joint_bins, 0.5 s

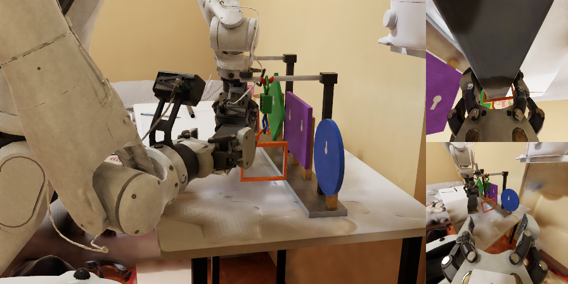R joints 19 -6 -77 -89 -43 -16 -77, 313 -346 215, 63 77 7, 77 -63 2, 100. L joints -9 -79 34 -84 19 -31 -59, 392 94 96, 4 17 -98, -95 32 2, 68. Camera 215 -1115 445, 10 95 -29, 99 -10 0

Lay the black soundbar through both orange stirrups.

128 128 128 128 128 128 128 212 134 126 122 158 91 147 112 57
